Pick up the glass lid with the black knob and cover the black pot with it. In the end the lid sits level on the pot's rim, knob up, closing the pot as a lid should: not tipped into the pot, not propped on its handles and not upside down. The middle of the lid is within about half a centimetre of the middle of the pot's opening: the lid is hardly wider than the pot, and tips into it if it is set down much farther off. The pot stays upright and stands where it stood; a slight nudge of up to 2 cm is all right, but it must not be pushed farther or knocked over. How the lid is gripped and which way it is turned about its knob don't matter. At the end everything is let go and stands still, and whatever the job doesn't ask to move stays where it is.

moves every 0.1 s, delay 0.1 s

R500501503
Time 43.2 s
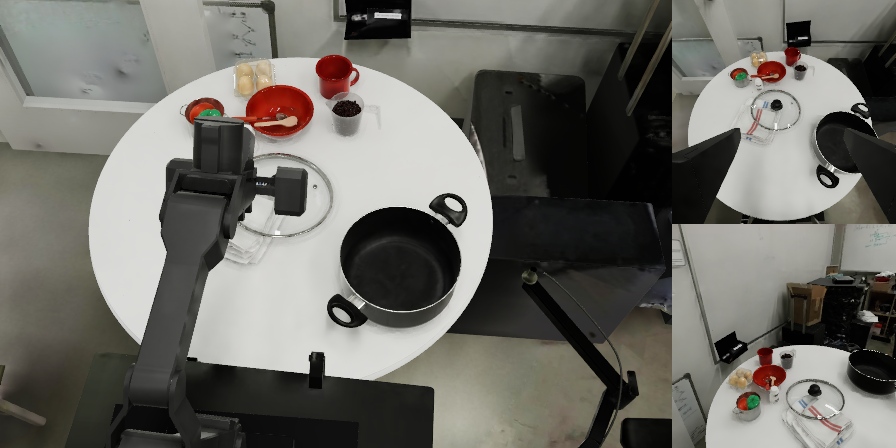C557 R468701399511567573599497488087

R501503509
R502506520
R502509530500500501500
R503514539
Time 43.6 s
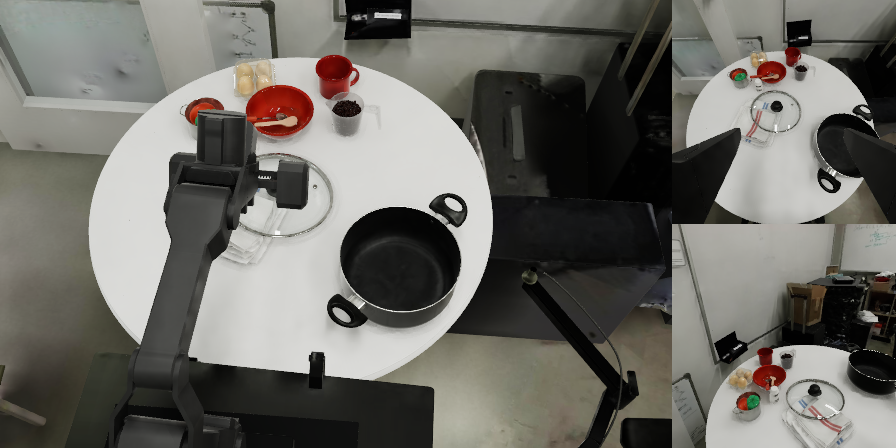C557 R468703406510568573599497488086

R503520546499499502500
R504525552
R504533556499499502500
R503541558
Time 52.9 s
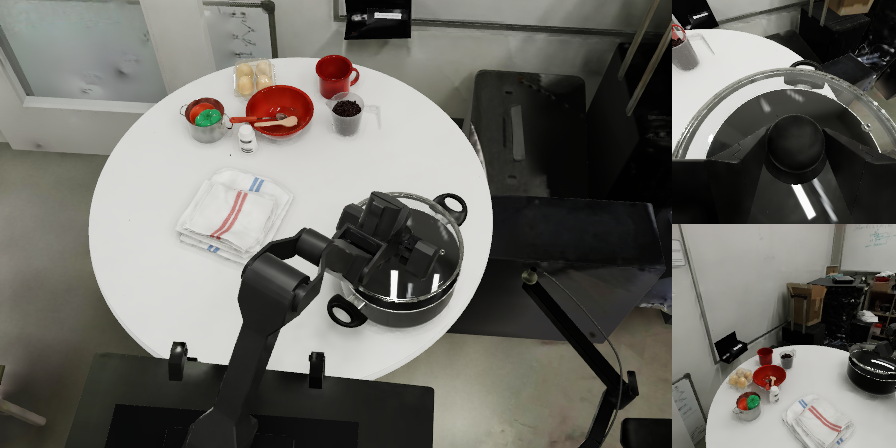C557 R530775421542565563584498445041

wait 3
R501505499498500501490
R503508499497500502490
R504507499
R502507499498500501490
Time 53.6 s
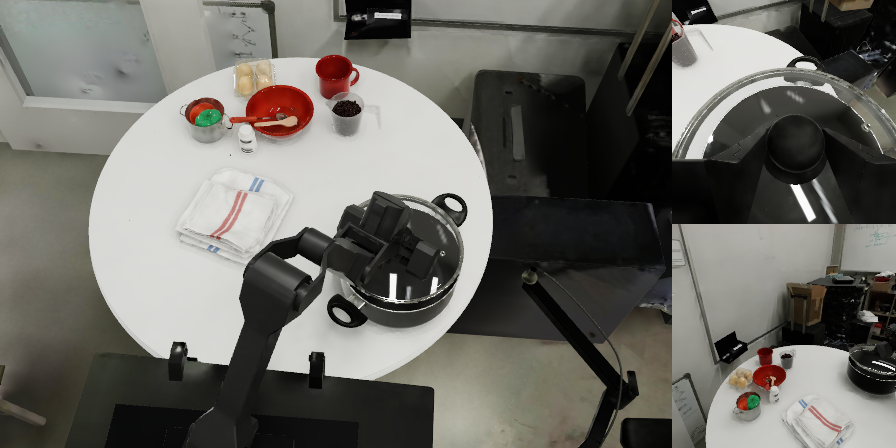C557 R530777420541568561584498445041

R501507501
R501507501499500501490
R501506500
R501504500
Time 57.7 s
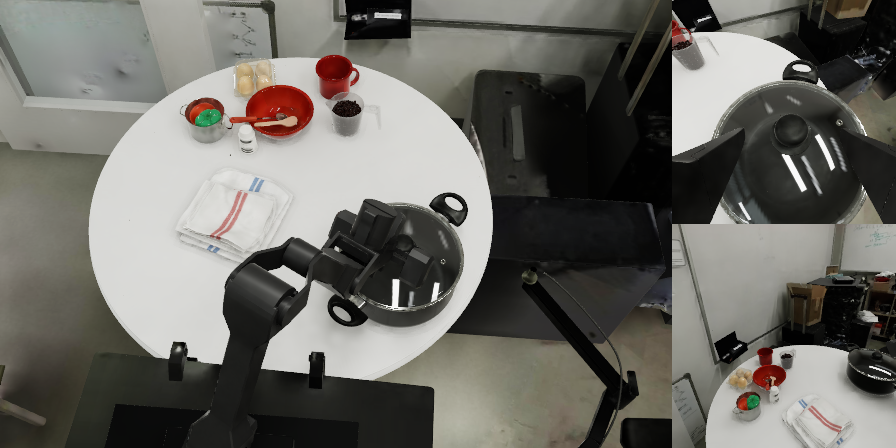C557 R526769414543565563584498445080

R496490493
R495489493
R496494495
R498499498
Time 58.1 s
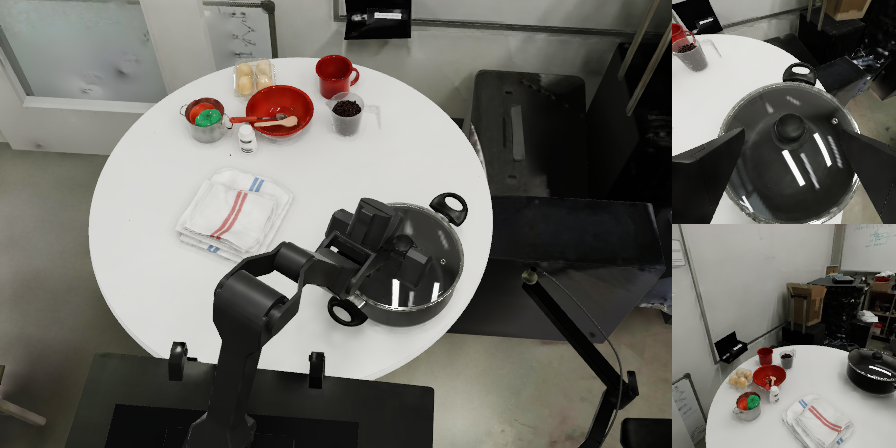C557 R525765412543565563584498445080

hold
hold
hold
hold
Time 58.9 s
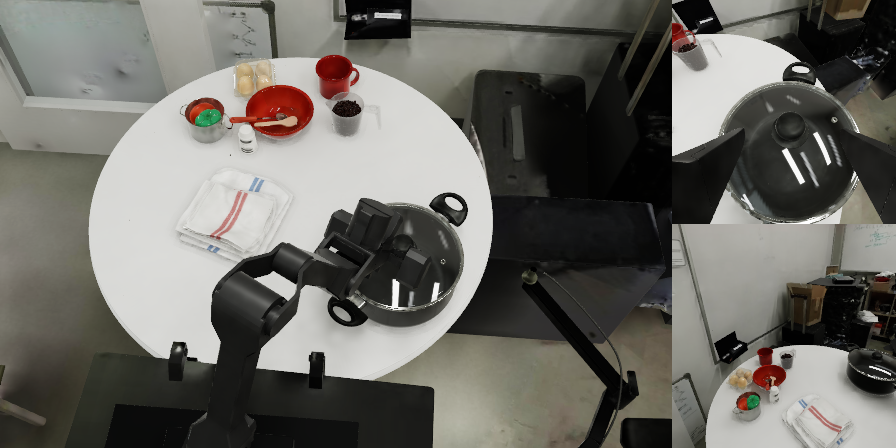C557 R525765411543565563584498445080

hold
hold
hold
hold
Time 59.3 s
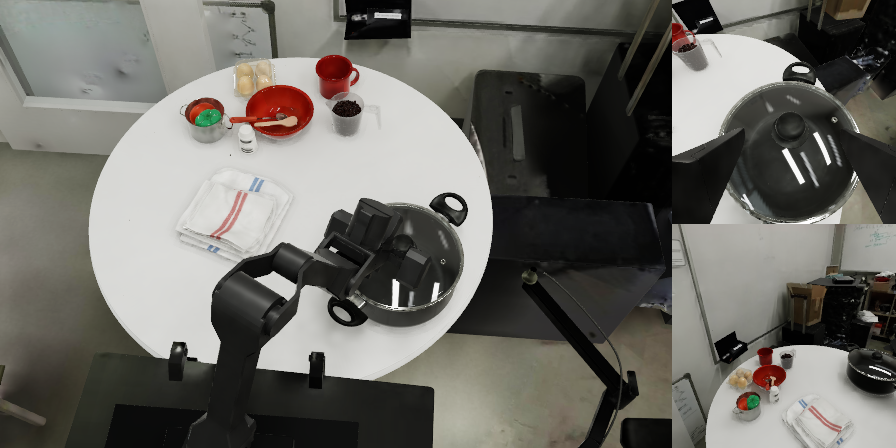C557 R525765411543565563584498445080

done
